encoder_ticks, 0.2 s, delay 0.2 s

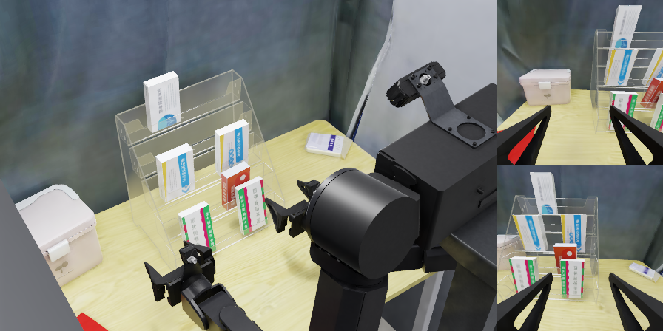R joints -5 5 54 -85 -14 -56 -11, 409 -31 176, 100 -4 2, -4 -100 2, 88. L joints -10 -18 -6 92 18 3 10, 420 274 177, 100 -4 0, -4 -100 2, 89. Camera -417 740 1270, 58 -47 -67, -63 -78 0
1995,2102,2663,1080,1892,1413,1928,88,1937,1849,1982,3097,2249,2085,2157,89

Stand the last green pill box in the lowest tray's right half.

2003,2102,2663,1071,1891,1412,1928,89,1937,1849,1982,3097,2249,2085,2157,91
